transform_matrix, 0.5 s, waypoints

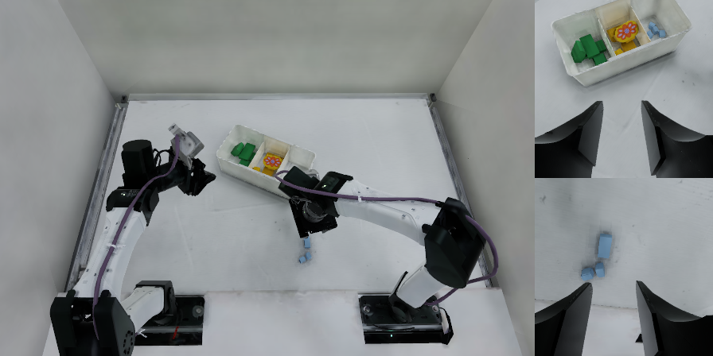R 191 -85 93, 26 1 -97, 26 -96 6, 44. L 305 192 218, 61 -71 -36, -75 -66 2, 41. Camera -173 42 969, 52 -1 -86, -1 -100 0
right matrix: 0.930 0.260 0.260 0.191 0.265 -0.964 0.014 -0.085 0.254 0.056 -0.966 0.093; gripper: 0.044
left matrix: 0.248 -0.751 0.612 0.305 -0.259 -0.660 -0.705 0.192 0.934 0.016 -0.358 0.218; gripper: 0.041

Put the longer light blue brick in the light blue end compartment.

right matrix: 0.930 0.037 0.366 0.193 0.039 -0.999 0.003 -0.076 0.366 0.012 -0.931 0.030
left matrix: 0.249 -0.750 0.612 0.305 -0.258 -0.661 -0.705 0.193 0.933 0.018 -0.358 0.217; gripper: 0.040
